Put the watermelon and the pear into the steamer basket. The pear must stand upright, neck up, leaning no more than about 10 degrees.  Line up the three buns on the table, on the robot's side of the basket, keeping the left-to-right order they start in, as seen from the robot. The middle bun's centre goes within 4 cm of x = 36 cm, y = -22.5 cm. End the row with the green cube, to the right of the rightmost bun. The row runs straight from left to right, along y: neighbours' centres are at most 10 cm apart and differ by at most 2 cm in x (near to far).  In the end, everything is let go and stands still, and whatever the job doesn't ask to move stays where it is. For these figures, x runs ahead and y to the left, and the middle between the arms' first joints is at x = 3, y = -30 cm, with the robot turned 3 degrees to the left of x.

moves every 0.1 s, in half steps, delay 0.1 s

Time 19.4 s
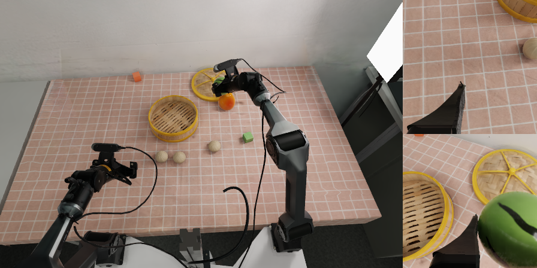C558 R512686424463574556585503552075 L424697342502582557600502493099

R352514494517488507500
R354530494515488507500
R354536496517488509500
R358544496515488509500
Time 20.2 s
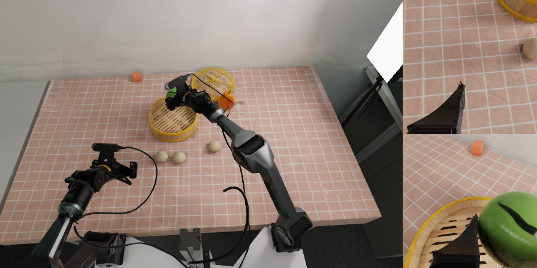C558 R463700419448561560576501565075 L424697342502582557600502493099

R460584503508496503500
R489558509506500502500
R499540512
R501520510
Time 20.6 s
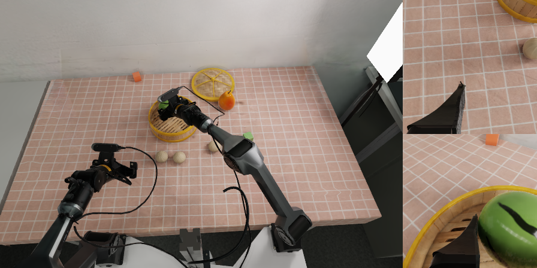C558 R455713418445558560574501567075 L424697342502582557600502493099

R503512508
R506514504
R506514504
R506514504500500498515
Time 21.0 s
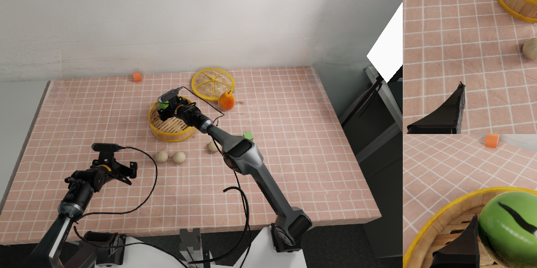C558 R455713419445557561574501567075 L424697342502582557600502493099

R506512504500500496515
R506510504500500498508
R504506504
R504500504
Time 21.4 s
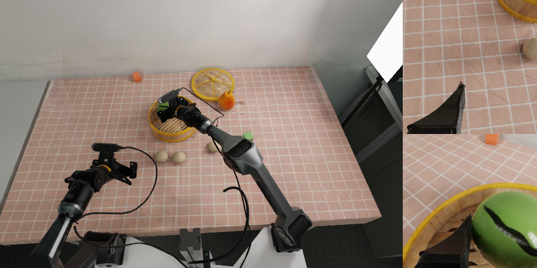C558 R455715419445557561574500567088 L424697342502582557600502493099

R504498504
R502496502
hold
hold
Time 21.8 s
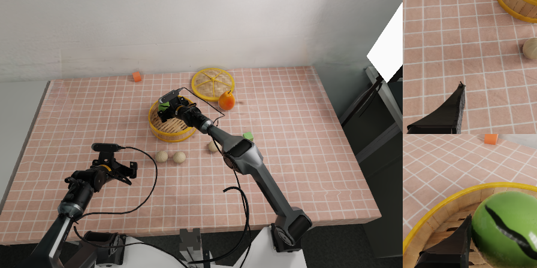C558 R456715419445557561574500567088 L424697342502582557600502493099

hold
R513474485
R528448472500502500500
R569424465494508496500
R601406468490516495500
R634424485485524493512
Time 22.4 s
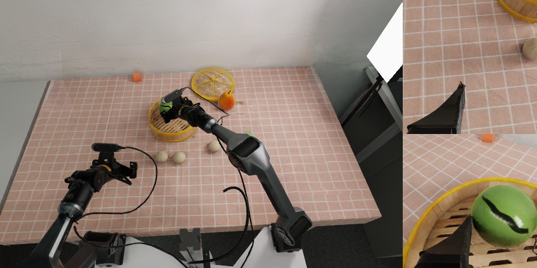C558 R460711415447560560575500566088 L424697342502582557600502493099

R653454498479528488512
R662486507473530486506
R666502509469532483500
R666504509469532483500
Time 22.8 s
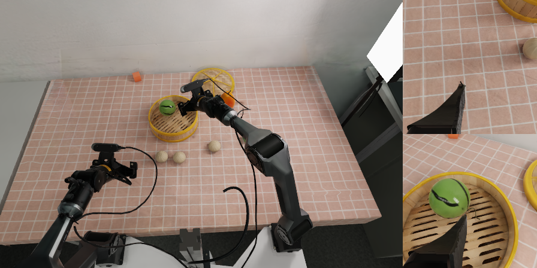C558 R486699415461569561585502553099 L424697342502582557600502493099

R664502509469532483500
R662502509473528486500
R660504511475524486500
R621514520485516491500
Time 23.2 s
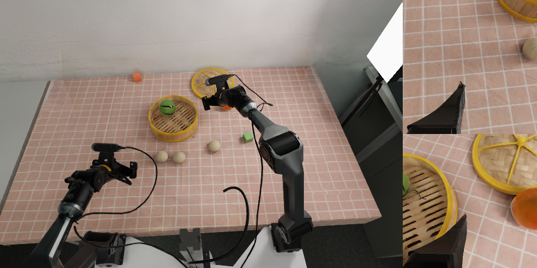C558 R514700418478581555593501537099 L424697342502582557600502493099

R582524525490510495500
R537518517494504500500
R510516505
R498508498
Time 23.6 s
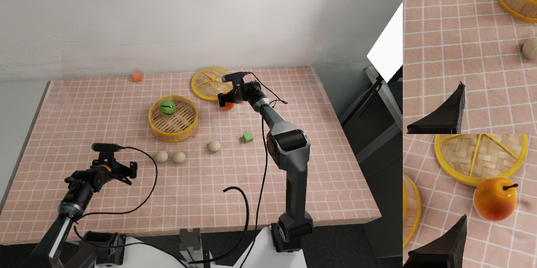C558 R528702422484584552595499531099 L424697342502582557600502493099

R496502496
R496502498
R496502498
R498502498
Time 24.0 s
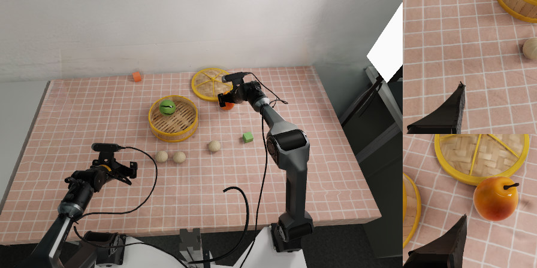C558 R528703422483584551595500531099 L424697342502582557600502493099

R498502498
hold
hold
hold
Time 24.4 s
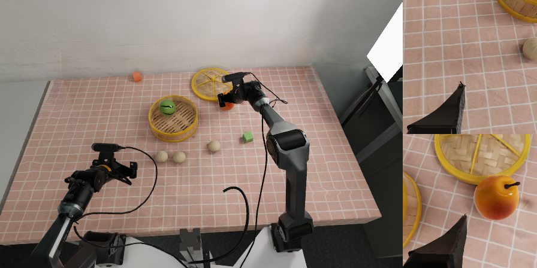C558 R528703422483585551595500531099 L424697342502582557600502493099

R493524517
R487550535
R482576553
R479590562
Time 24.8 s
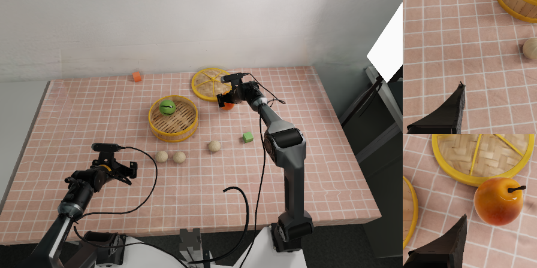C558 R527708425484585550595500531099 L424697342502582557600502493099

R482574555
R484554543
R490522525
R493502515
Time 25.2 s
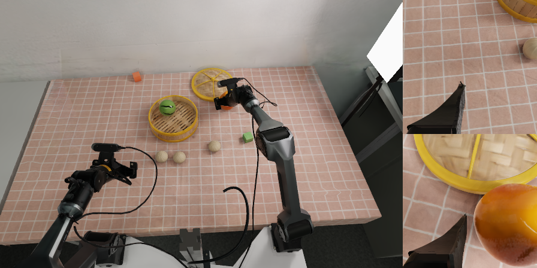C558 R525721432484586548595501531099 L424697342502582557600502493099

R495492508506500500483
R496490506506500500483
R496492506504500500492
R496494504
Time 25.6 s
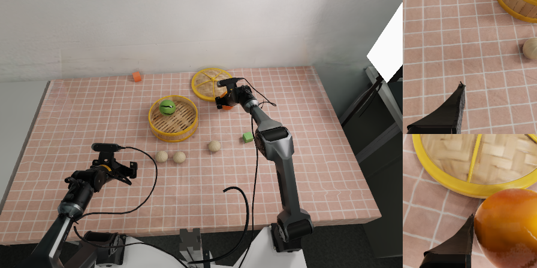C558 R525722434484585550595500531083 L424697342502582557600502493099

R496494502
R498494502
R498494502
R500496502
R500496502
R500496502
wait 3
R502498500500500500492
R500498500500500500492
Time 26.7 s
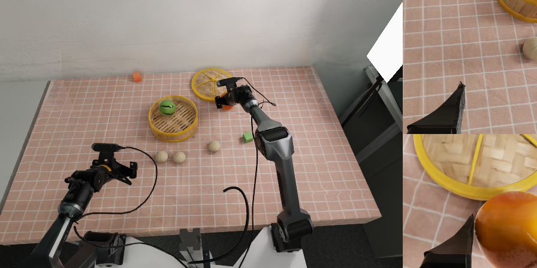C558 R524722434484585550595500530083 L424697342502582557600502493099

R500472500500500500485
R500446498500498500485
R481410486500494500485
R462384473500490500485
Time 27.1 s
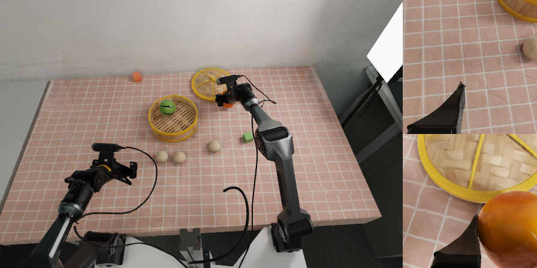C558 R524717434483585551595500531073 L424697342502582557600502493099

R424398450498482500492
R397422431498478500492
R378458420496474500492
R372480415496474500490
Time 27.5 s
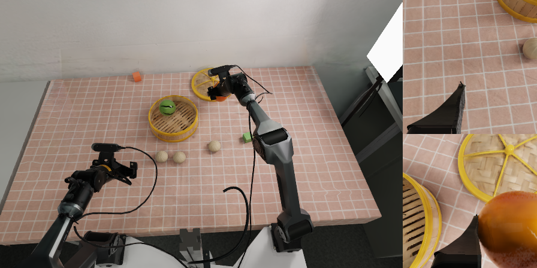C558 R511700428478583551592501539073 L424697342502582557600502493099

R377492414496474498490
R378494416496476498490
R380500418496476498490
R380504418496478498490
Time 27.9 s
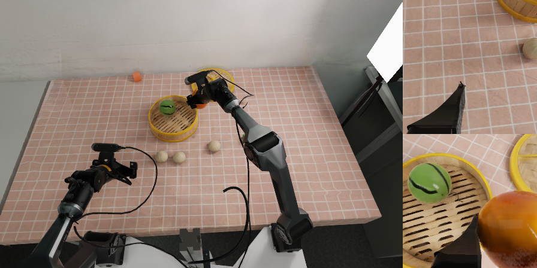C558 R489697414470584546585501553073 L424697342502582557600502493099

R395540429496480498490
R413580441496482498490
R447602464496488498490
R479604486496492496490
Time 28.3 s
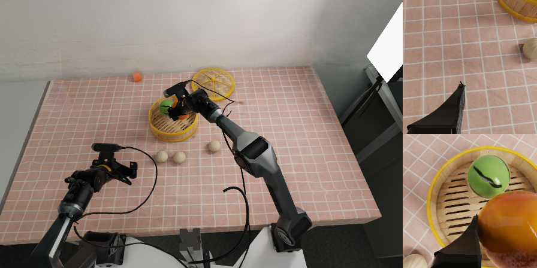C558 R471701402465584542577501564073 L424697342502582557600502493099

R498580498
R502554502
R504530502
R504518502
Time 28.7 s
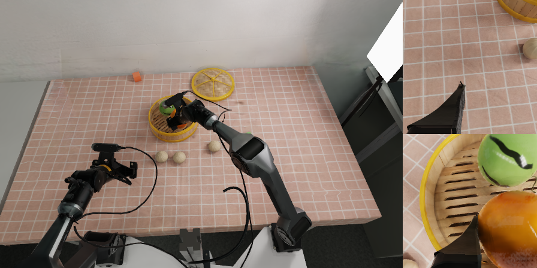C558 R469712400465585540576501565073 L424697342502582557600502493099

R504516502
R506514500
R506514500500500498519
R506512500500500498519
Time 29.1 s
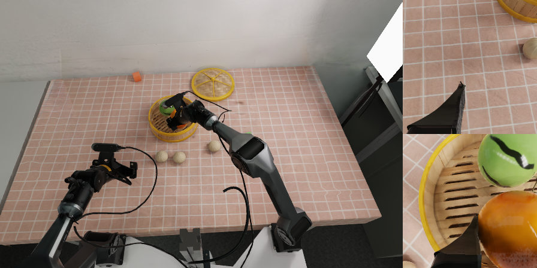C558 R469713400464584540576501565076 L424697342502582557600502493099

R504510500498500500512
R504504500
R504504502
R504504502
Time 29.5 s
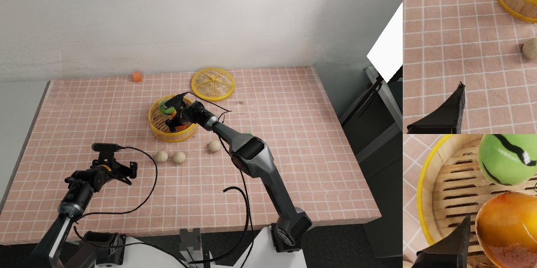C558 R470714400465584540576500565091 L424697342502582557600502493099

R504504500
R502504500
hold
hold
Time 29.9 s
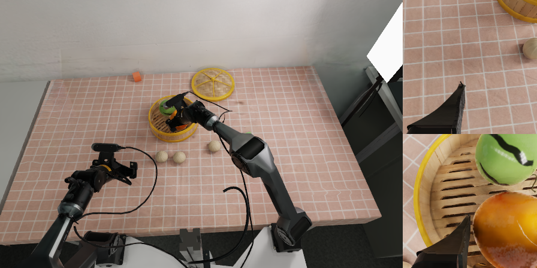C558 R470714401465584540576500565091 L424697342502582557600502493099

hold
hold
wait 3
R511468487
R522436476498500498500
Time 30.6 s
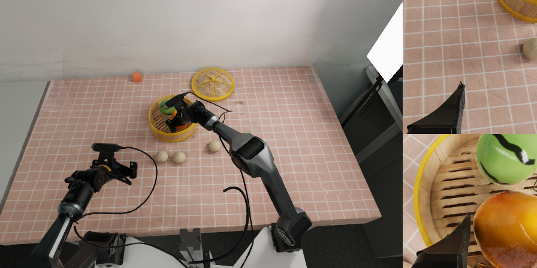C558 R470714401465585540576501565091 L424697342502582557600502493099

R561418447491504491500
R592412425483506487500
R624448410474510480492
R638486403468512475492
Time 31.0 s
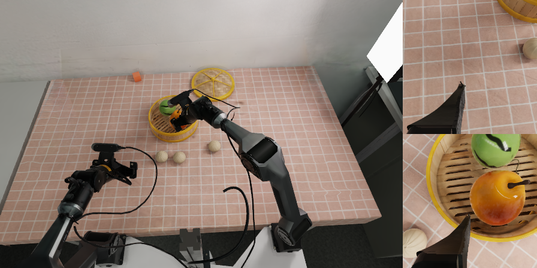C558 R477704394468588537576501565091 L424697342502582557600502493099

R644518401466512475493
R644534401468510475500
R610544425477506484500
R578550448487504491500
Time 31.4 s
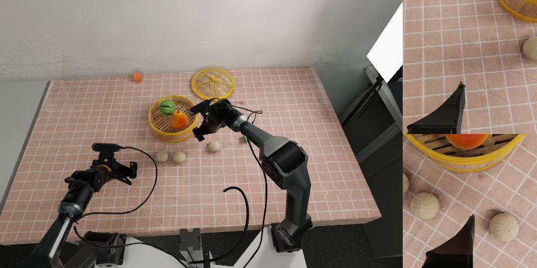C558 R501703378483596521581501559081 L424697342502582557600502493099

R538534473494502496500
R513512491
hold
R500492502
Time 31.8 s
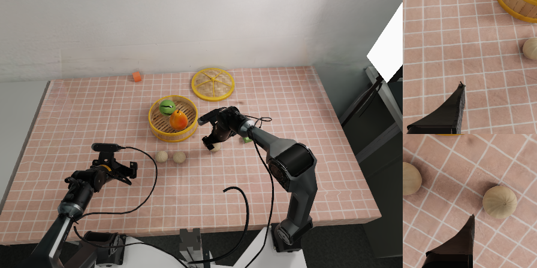C558 R511710371489598514582501558081 L424697342502582557600502493099

R500494502
R500494500
R500496500
hold
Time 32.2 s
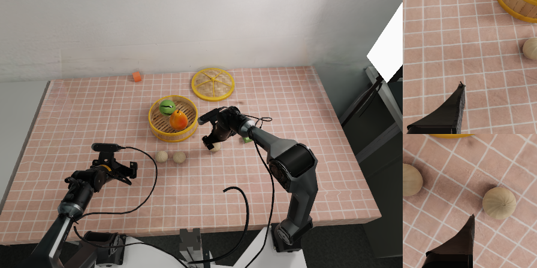C558 R511709372488598515582501558081 L424697342502582557600502493099

hold
hold
R496520506
R491542509
R487566515
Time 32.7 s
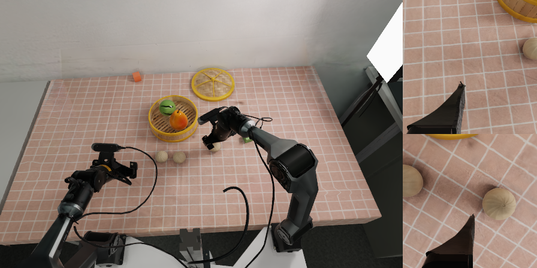C558 R510710372487598516582501558081 L424697342502582557600502493099

R487584515
R489574511
R491556507
R494532504500500500492
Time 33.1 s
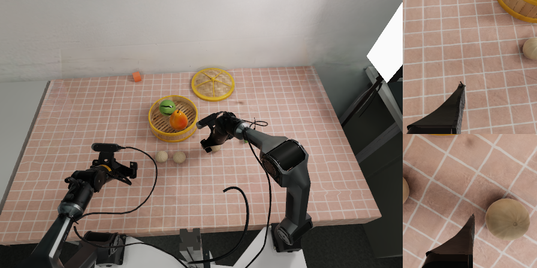C558 R509720374487598516582501558081 L424697342502582557600502493099

R496518502500500500492
R498512500498500500480
R498510498498500500483
R498510498498500498492
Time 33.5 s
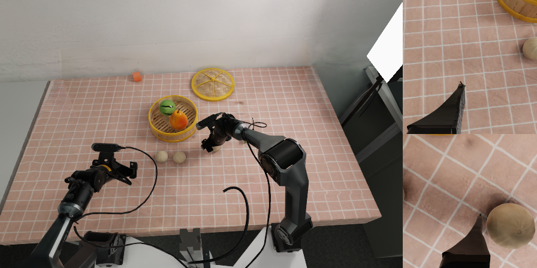C558 R508723375487598517582501558062 L424697342502582557600502493099

R500510498
R500508498
R498504498
hold
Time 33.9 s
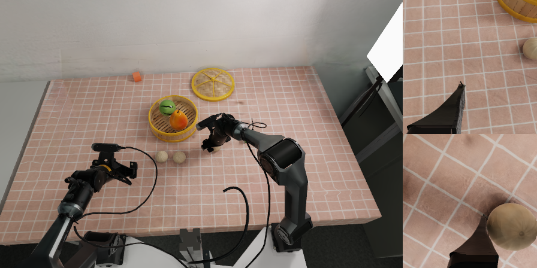C558 R509724375487598516582501557058 L424697342502582557600502493099

hold
hold
hold
R500498500500498500495
R500498502500498500495
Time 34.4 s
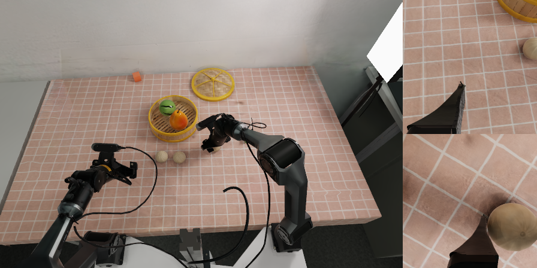C558 R508724375487598516582501557056 L424697342502582557600502493099

R492478495500498500492
R485458489500500500492
R451458462500486500492
R421460439502472502492
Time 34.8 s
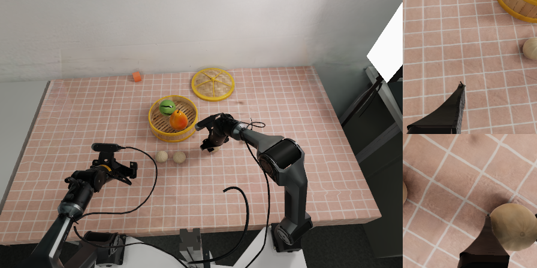C558 R508723374488598515582501558048 L424697342502582557600502493099

R411484433502466502492
R419506437502468502492
R449520462500480502495
R475528484500492502495
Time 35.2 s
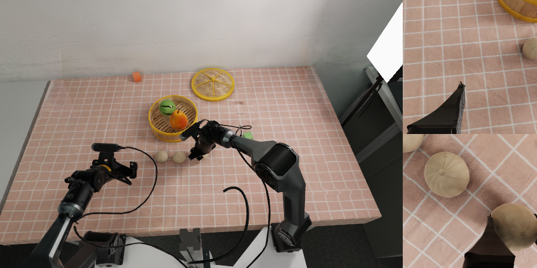C558 R494721362485598513570501571043 L424697342502582557600502493099

R492520497500498502506
R498510500
R498502500500500502531
R496498500500500502531
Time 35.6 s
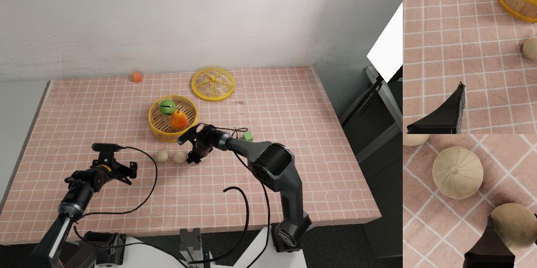C558 R492724361485598513568501573049 L424697342502582557600502493099

R498498500500500502518
hold
hold
hold
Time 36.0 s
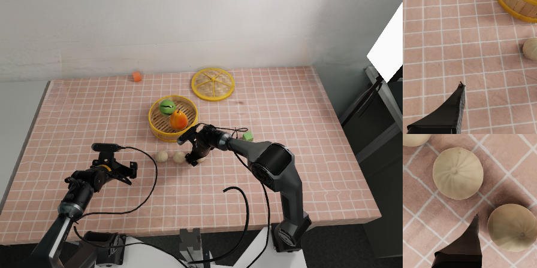C558 R492724362485598513568501573073 L424697342502582557600502493099

hold
hold
R510468499
R518438499500502500500
R563422515500512500500
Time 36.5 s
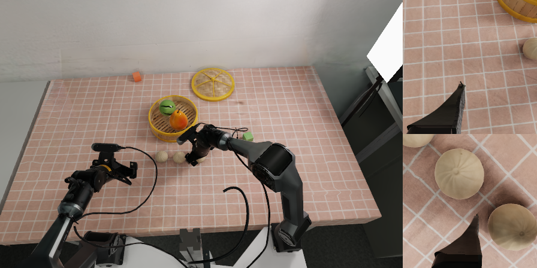C558 R492722361485598513568501573073 L424697342502582557600502493099

R602416532500522500500
R635436547500532500495
R650460550498538498495
R655476549496540498500
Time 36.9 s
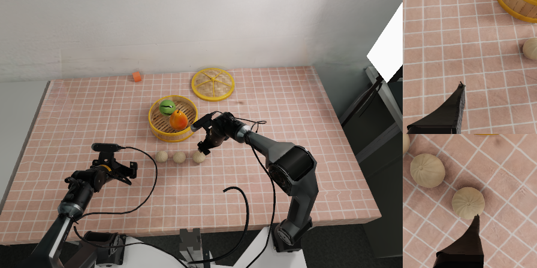C558 R508709368485598516577501564070 L424697342502582557600502493099

R653478549496540498500
R650480550498536498500
R648484550498532500500
R617506544498522500500
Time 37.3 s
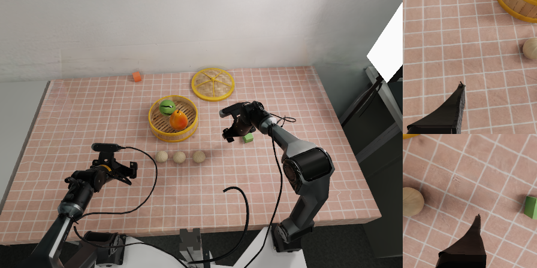C558 R530706376489598518588501547069 L424697342502582557600502493099

R585522537498514500500
R542520523
R515512513
R503502508
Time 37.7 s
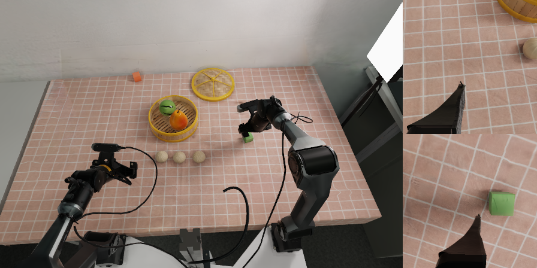C558 R546708382491598518593501537069 L424697342502582557600502493099

R502500506
R502500506
R502500506
R502500504
R502500504
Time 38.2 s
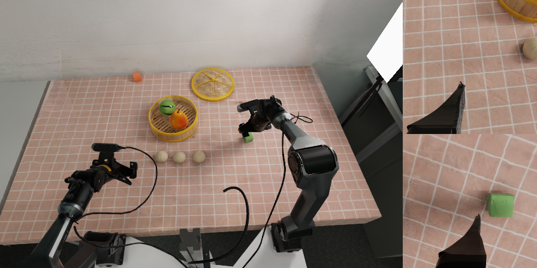C558 R546709382491598518593502537069 L424697342502582557600502493099

hold
hold
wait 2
R498520504
R495542510500504500500
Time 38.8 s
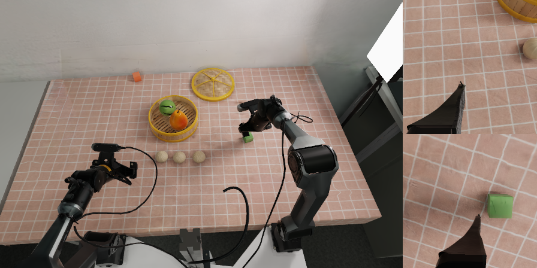C558 R546709383491598518593502537069 L424697342502582557600502493099

R495566514500506500500
R493582511498508500500
R493570507
R494552504
